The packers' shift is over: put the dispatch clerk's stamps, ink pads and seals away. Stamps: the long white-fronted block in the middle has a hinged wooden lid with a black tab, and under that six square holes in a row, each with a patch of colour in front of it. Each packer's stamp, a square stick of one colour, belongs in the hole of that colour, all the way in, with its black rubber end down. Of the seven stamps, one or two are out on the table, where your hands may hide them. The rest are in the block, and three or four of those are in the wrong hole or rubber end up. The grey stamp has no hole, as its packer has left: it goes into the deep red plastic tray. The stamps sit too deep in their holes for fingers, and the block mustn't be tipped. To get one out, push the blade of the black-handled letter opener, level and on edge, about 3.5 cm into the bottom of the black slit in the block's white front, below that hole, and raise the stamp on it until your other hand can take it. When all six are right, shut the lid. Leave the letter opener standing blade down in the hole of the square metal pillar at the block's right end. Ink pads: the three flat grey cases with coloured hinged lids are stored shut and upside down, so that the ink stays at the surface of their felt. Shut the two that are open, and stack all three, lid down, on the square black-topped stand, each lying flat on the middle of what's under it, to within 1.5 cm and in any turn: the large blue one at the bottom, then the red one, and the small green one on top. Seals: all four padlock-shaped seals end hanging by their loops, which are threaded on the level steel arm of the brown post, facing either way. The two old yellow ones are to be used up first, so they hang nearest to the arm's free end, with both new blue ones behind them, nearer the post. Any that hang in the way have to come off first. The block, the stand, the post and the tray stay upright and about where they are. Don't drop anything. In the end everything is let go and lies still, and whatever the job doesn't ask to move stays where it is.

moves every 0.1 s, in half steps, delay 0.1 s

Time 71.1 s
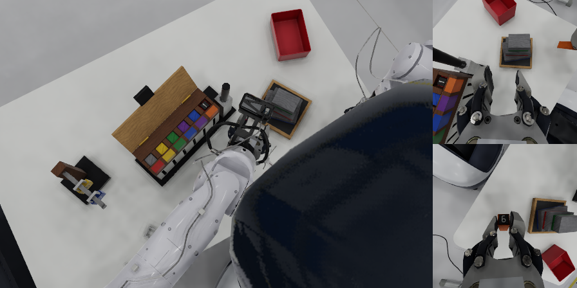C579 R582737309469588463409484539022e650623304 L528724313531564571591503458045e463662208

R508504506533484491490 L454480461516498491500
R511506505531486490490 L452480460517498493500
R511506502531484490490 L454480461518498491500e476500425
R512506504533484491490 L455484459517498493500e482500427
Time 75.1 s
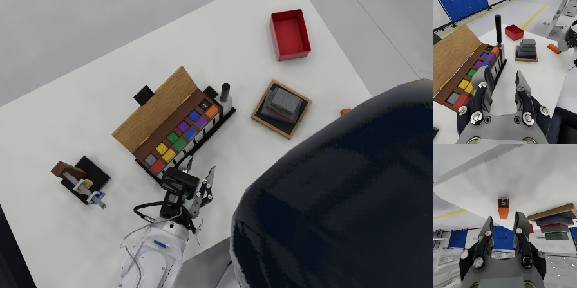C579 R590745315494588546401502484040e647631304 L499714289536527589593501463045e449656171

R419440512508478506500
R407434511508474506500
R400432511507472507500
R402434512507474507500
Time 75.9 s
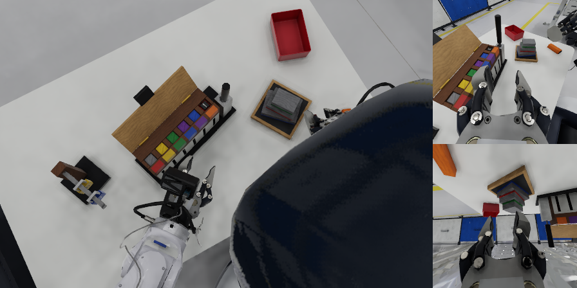C579 R560724318474583550411500454040e638625311 L499714289536527589593501463045e449656171

R433462509507482505500
R434464508507482505500
R436466509505482503500
R436468512507482505500e450464519
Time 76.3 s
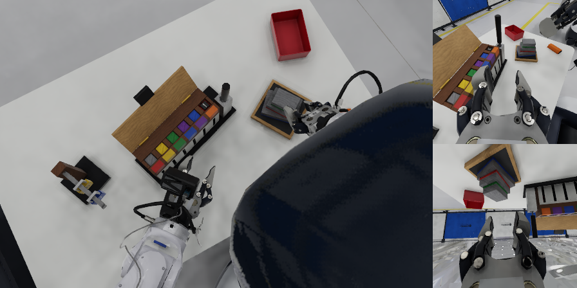C579 R547717319465580548418499442040e630621314 L499714289536527589593501463045e449656171

R433468512507480505500e444460517
R433468512508480503500
R430468513509480504500
R433474509507480505500
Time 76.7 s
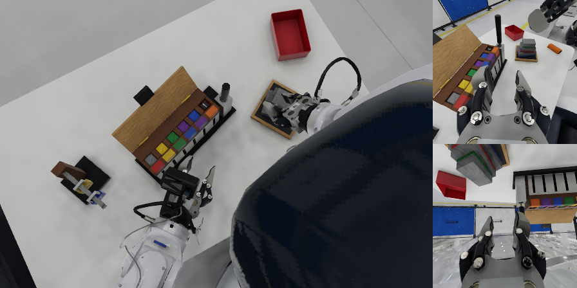C579 R532711321456577546428500430040e620614318 L499714289536527589593501463045e449656171

R438478508507482505500
R447482510506486502500e453472504
R458486505504488501500e456472504
R474490506503492502500
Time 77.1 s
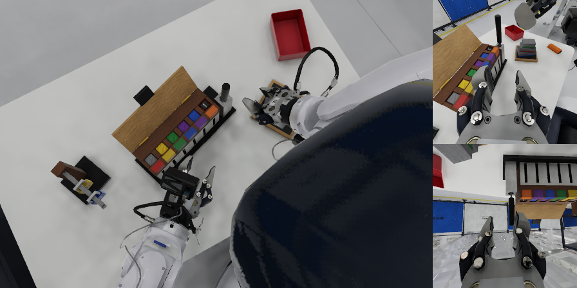C579 R522707322450575544435501424040e613610319 L499714289536527589593501463045e449656171

R479492505503494502500
R481494504503494499500
R477492501502494501500
R481494504
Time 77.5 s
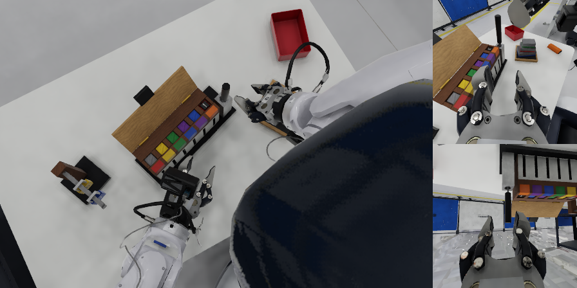C579 R518706322447574543439502421040e609608319 L499714289536527589593501463045e449656171

R483496503502496501500e478484500
R482494502502494501500e477482499
R483492503502494501500
R485494504
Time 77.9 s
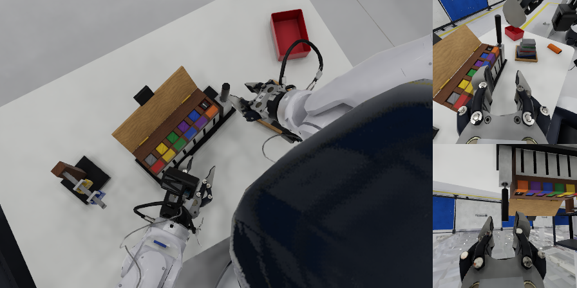C579 R515705323445573541441502419040e606606319 L499714289536527589593501463045e449656171

R492498502
R494498501
hold
hold
hold
hold
hold
L502500501
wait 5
R485518507500498500500
R473536515499498502500
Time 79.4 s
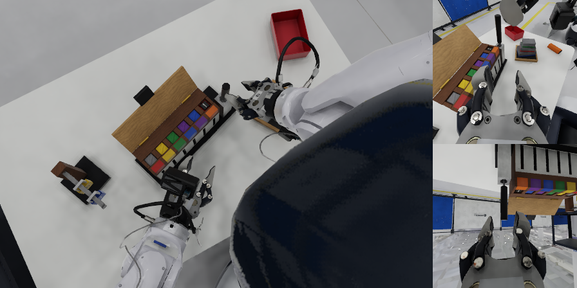C579 R513705324445573541442502418040e604606318 L499714289536527589593501463045e449656171

R469546520
R469546520
R483528510500500500460
R497512501500500500460
